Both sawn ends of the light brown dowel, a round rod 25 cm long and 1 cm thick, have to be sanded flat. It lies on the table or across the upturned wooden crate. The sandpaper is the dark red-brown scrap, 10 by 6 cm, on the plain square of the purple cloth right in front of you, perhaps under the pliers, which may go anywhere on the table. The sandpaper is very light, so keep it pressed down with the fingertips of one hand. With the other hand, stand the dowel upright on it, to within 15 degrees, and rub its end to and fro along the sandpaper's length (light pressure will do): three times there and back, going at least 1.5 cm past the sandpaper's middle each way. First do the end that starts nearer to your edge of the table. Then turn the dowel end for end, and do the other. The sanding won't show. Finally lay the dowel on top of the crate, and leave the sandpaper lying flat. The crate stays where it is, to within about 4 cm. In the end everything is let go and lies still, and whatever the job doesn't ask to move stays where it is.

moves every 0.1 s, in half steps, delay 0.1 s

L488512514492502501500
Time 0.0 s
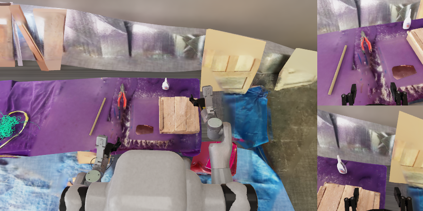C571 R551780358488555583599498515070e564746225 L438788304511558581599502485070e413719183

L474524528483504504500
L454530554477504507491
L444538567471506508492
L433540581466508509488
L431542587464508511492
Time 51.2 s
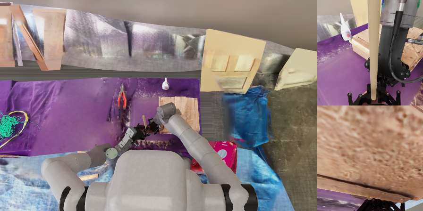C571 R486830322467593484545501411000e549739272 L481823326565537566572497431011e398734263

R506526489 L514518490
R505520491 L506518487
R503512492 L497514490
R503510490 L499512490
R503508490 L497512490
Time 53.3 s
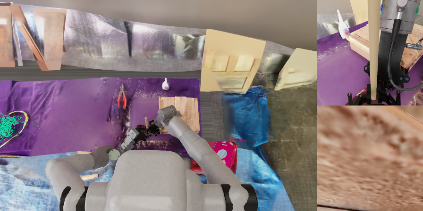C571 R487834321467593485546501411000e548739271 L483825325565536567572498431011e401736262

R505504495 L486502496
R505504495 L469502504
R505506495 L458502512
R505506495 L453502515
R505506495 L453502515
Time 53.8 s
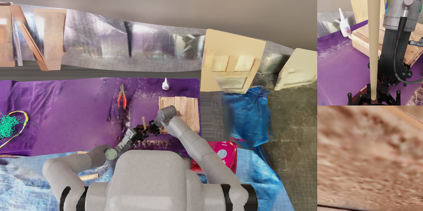C571 R486834321467593484546501411000e548739271 L479825325566537566571497430011e399734262

R505504495 L451502515
R505504495 L464502511
R505506495 L475502508
R505506495 L496502501
R505506495 L508502497
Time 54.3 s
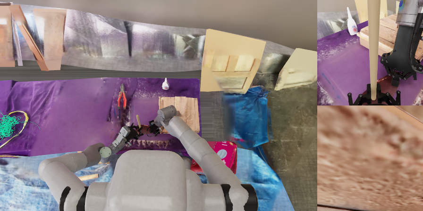C571 R486834321467593484546501411000e548739271 L472825327565537566572498430011e397733262

R505506495 L521502493
R505504495 L530502488
R505504495 L533502485
R505506495 L531504484
R505506495 L529504484
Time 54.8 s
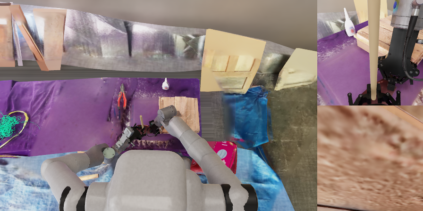C571 R486834321467593484546501411000e548739271 L478825326564538567572498431011e398734262

R505506495 L528502486e508510489
R505506495 L529502484e506510487
R505504495 L528502486
R505504495 L522502489
R505506495 L516502490
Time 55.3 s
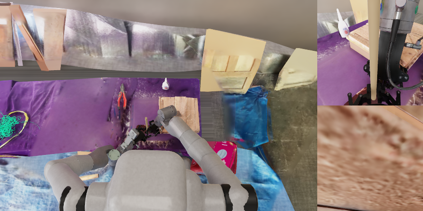C571 R486834321467593484546501411000e548739271 L483825324565538566572498431011e400736261

R505506495 L492502499
R505506495 L473502504
R505504495 L458502510
R505504495 L447502518
R505506495 L447502518
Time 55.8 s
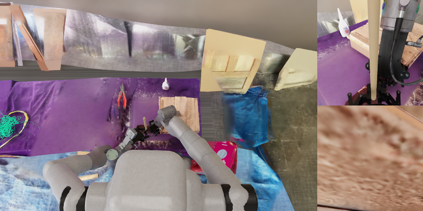C571 R486834321467593484546501411000e548739271 L479825325566537566571497430011e398735261

R505506495 L447502518
R505506495 L460502512
R505506495 L470502510
R505504495 L496502501
R505504495 L510502497
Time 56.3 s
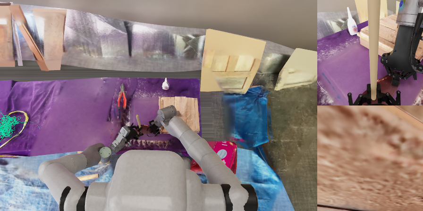C571 R486834321467593485546501411000e548739271 L472825327565537566572498430011e396733261

R505506495 L521502493
R505506495 L530502488
R505506495 L531502484
R505506495 L531502484e508510489
R505504495 L531504484e508510487
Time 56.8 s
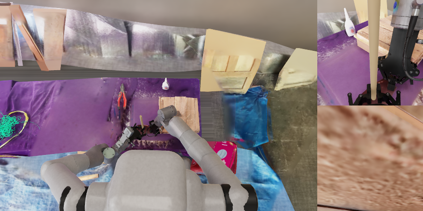C571 R486834321467593485546501411000e548739271 L478825326565538566572499430011e398734261

R505504495 L528502488
R505506495 L528502486
R505506495 L528502486
R505506495 L522502487
R505506495 L516502490
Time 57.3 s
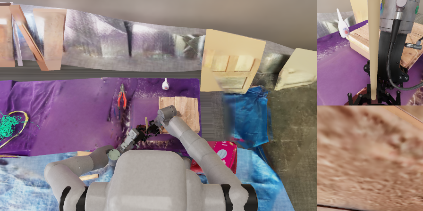C571 R486834321467593484546501411000e548739271 L484825324565538566572498431011e400736259

R505504495 L492504499
R505504495 L473502504
R505506495 L458502510
R505506495 L447502516
R505506495 L447502518
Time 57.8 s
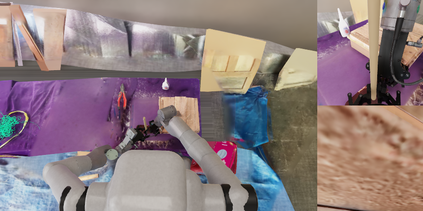C571 R486834321467593484546501411000e548739271 L480825324566537566571497430011e399735259

R505506495 L447502516
R505504495 L459502514
R505504495 L472502510
R505506495 L496502501
R505506495 L509502495
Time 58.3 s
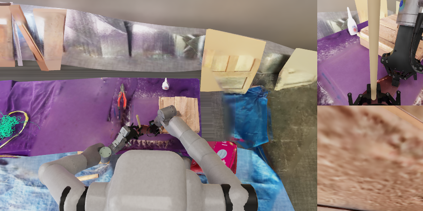C571 R486834321467593484546501411000e548739271 L472825327565537566572498431011e396734259

R505506495 L522502491
R505506495 L530502486e508510489
R505504495 L531502484e508510487
R505504495 L528502488
R505506495 L530502488
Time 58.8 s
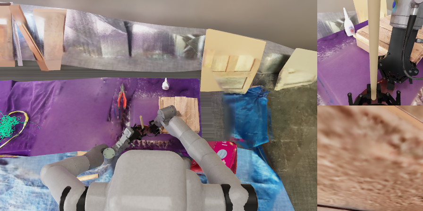C571 R486834321467593484546501411000e548739271 L477825326564538566572498431011e398735258

R505506495 L530502486
R505506495 L528502486
R505506495 L528502486
R505506495 L522502487
R505504495 L518502488
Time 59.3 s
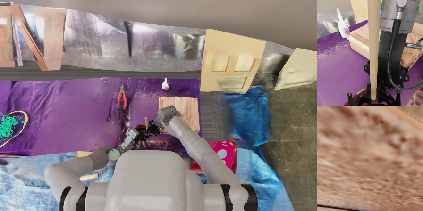C571 R486834321467593484546501411000e548739271 L484825324565537566572498431011e400737258

R505504495 L492504497
R505506495 L473502504
R505506495 L458502510
R505506495 L447502516
R505504495 L447502518
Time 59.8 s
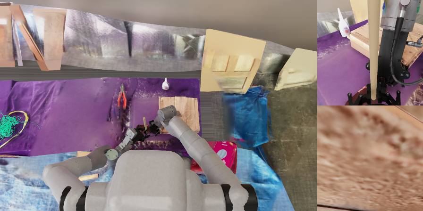C571 R486834321467593484546501411000e548739271 L480825324566537566572497430011e399736258

R505504495 L451502517
R505506495 L466502513
R505506495 L476502509
R505506495 L481502505
R505506495 L488494502e490496488
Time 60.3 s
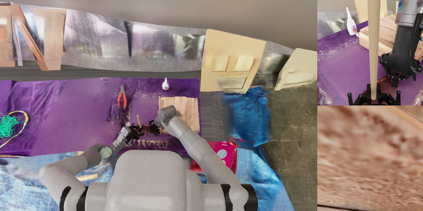C571 R486834321467593484546501411000e548739271 L472825327565537566572497430011e396734257

R505504495 L496486501e486492488
R505504495 L505474497
R505506495 L505466497
R505506495 L500476498
R505506495 L498490500
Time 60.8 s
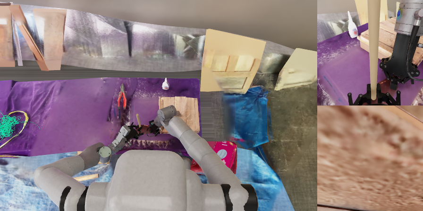C571 R486834321467593484546501411000e548739271 L473820327565538566572498431011e393732256

R505506495
R505506495
R505504495
R505504495
R505506495
R505506495
R505506495
R505506495
R505506495
R505504495
R505504495
R505506495 L502512502
R505506495 L503526505
R505506495 L506526503
R505506495 L504522499
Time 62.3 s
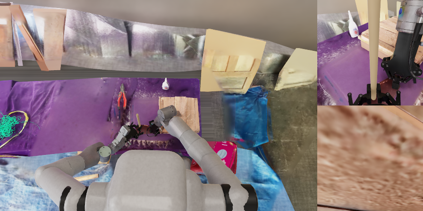C571 R486834321467593484546501411000e548739271 L472823328565538566572499430011e394733256

R505506495 L501516496
R505504495 L501512494
R505504495 L501508492
R505506495 L501508492
R505506495 L503506494
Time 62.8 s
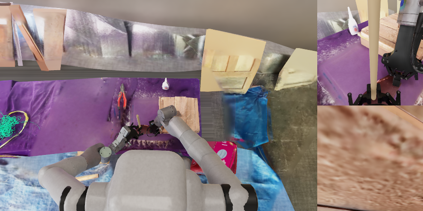C571 R486834321467593484546501411000e548739271 L472825327565538566572499431011e396734256

R505506495 L503504494
R505506495 L503504494
R505504495 L503504494
R505504495 L503504494
R505506495 L503504494
R505506495 L503504494
R505506495 L503504494
R505506495 L503504494
R505506495 L503504496
R505504495 L501504496
R505504495 L501502496
R505506495 L501502496
R505506495 L501502496
R505506495 L501504496
R505506495 L501504496
R505506495 L500502498
R505504495 L500502498
R505504495 L501502496
R505506495 L500502498
R505506495 L502502500
R505506495 L510502497
R505506495 L519502495
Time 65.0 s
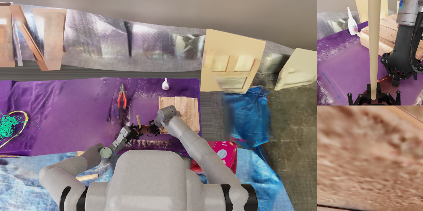C571 R486834321467593484546501411000e548739271 L472825327565537567572498431011e396735256

R505506495 L525502492
R505506495 L528502488
R505504495 L528502488
R505504495 L530502486
R505506495 L530502486
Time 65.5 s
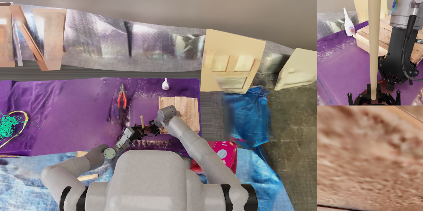C571 R486834321467593484546501411000e548739271 L478825326564538567573499431011e398736256

R505506495 L530502486
R505506495 L528504488
R505506495 L526502488
R505504495 L520502489
R505504495 L516504490
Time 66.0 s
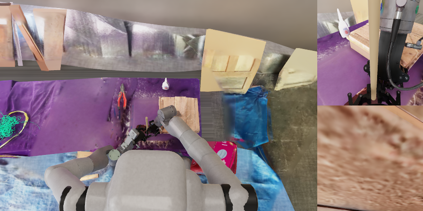C571 R486834321467593484546501411000e548739271 L484825324564538567572498431011e400737256

R505506495 L494504499
R505506495 L473502506
R505506495 L456502512
R505504495 L442502522
R505504495 L437502527
